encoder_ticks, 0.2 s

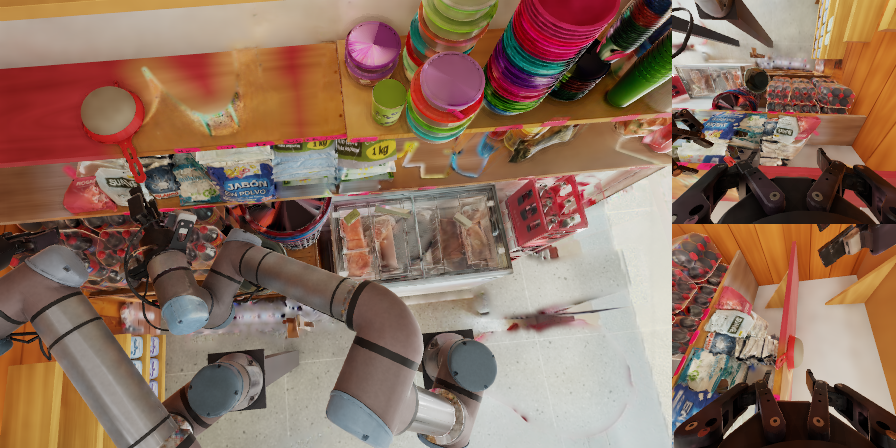R joints 151 -56 81 -189 -126 99, 421 404 412, 90 39 -22, 19 9 98, 56. L joints 123 -108 100 -107 -105 29, 347 604 452, 50 -1 -87, -2 100 -2, 88. Camera 85 14 1264, 27 -2 -96, -9 -100 0
3767,1408,2965,-103,614,3178,56,3448,814,3185,835,848,2373,88

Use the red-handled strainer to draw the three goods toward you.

3770,1417,2953,-106,610,3182,56,3447,814,3185,835,848,2373,88
